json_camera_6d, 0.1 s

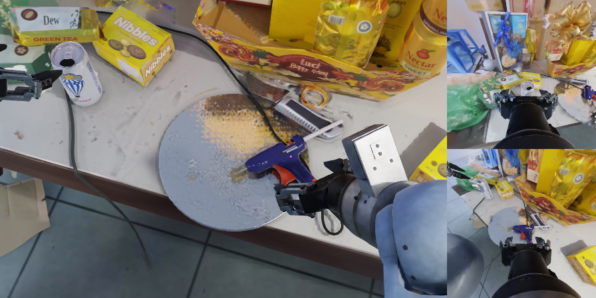R 113 38 680, -24 -11 96, 91 -39 18, 80. L -283 -136 701, 39 -38 84, 89 40 -23, 103. Camera 710, -1 -45 -89
{"right": {"position": [0.113, 0.038, 0.680], "rotation": [-0.351, -0.916, -0.195, 0.905, -0.385, 0.179], "gripper": 0.080}, "left": {"position": [-0.283, -0.136, 0.701], "rotation": [0.252, -0.833, -0.492, 0.887, 0.402, -0.227], "gripper": 0.103}}

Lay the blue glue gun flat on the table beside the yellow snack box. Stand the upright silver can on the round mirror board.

{"right": {"position": [0.115, 0.037, 0.691], "rotation": [-0.367, -0.911, -0.186, 0.898, -0.400, 0.186], "gripper": 0.080}, "left": {"position": [-0.275, -0.138, 0.707], "rotation": [0.269, -0.835, -0.480, 0.883, 0.413, -0.223], "gripper": 0.103}}
